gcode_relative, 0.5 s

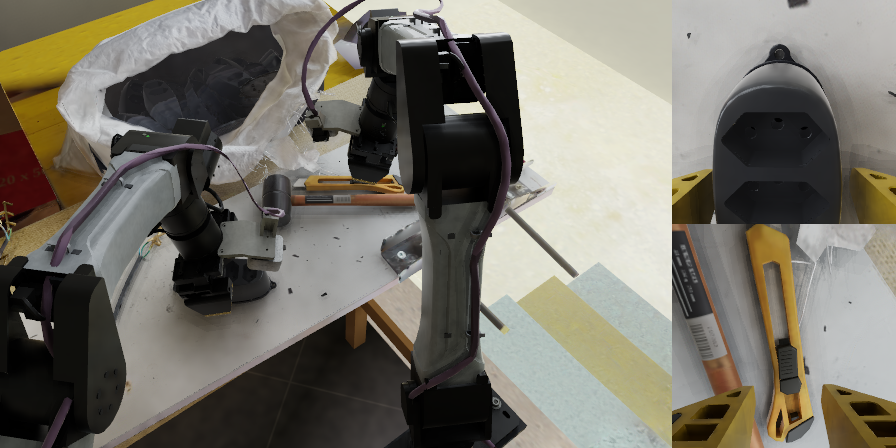R 374 -406 55, 22 8 -97, 72 -69 10, 36. L 336 -140 20, -10 -17 -98, -83 55 -1, 69. Camera -123 2 701, 51 -37 -78, -59 -81 0

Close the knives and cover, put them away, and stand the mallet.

T1 G91 G1 X-1.3 Y-2.1 Z3.0 A0.1 B-0.3 C-0.8 S35.6
T2 G91 G1 X0.2 Y-0.4 Z3.1 A-0.1 B-0.2 C-0.1 S70.1
